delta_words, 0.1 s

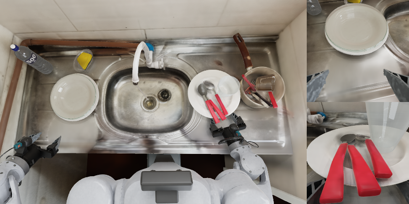R 258 846 119, -23 44 87, 97 0 25, 80. L -449 743 16, 10 79 61, 99 0 -17, 83. Camera 880, -5 98 21, 100 5 0

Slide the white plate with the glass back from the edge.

R left 1 down 1 away 4 tipaway 0 close 1 L right 0
